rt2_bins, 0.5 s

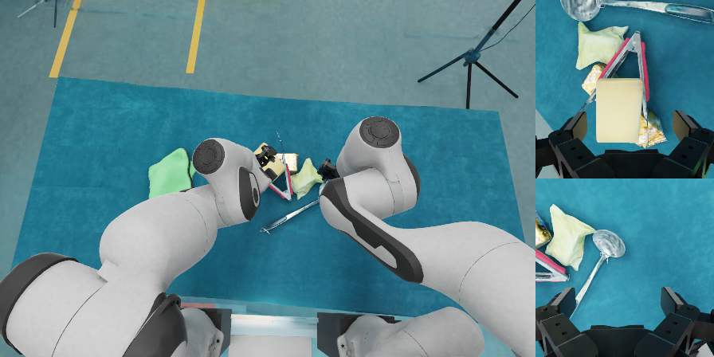R 379 -142 199, 0 0 -100, -47 -88 0, 85. L 436 72 149, 27 -29 -92, -63 67 -39, 85. Camera 80 53 1109, 33 0 -94, 4 -100 1

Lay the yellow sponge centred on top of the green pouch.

0 128 128 128 128 127 127 1 131 118 125 127 125 120 0
